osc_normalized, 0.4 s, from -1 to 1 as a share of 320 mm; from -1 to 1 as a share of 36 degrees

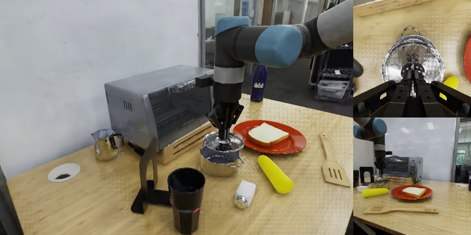R 489 42 126, 0 1 -100, -12 -99 0, 3. Camera 168 490 423, 69 -59 -41, -65 -76 -2

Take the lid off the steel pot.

[-0.188, 0.042, 0.002, -0.002, 0.002, -0.215, 1.00]
